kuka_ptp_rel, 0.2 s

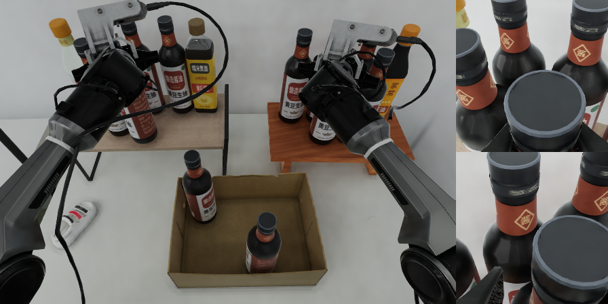R joints 24 106 -108 -53 58 61, 505 -206 326, 82 -35 -45, -38 -93 2, 48. L joints -27 98 -106 52 59 -57, 480 235 372, 81 37 -46, 40 -92 -2, 28. Camera -1 -3 708, 61 4 -79, 2 -100 -4

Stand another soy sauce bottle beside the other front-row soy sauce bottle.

R: PTP_REL {A1 1.79, A2 -1.99, A3 1.27, A4 -0.78, A5 2.11, A6 0.24}
R: GRIP(50.8)
L: PTP_REL {A1 0.01, A2 0.66, A3 3.56, A4 0.88, A5 -0.81, A6 -2.34}
L: GRIP(13.1)
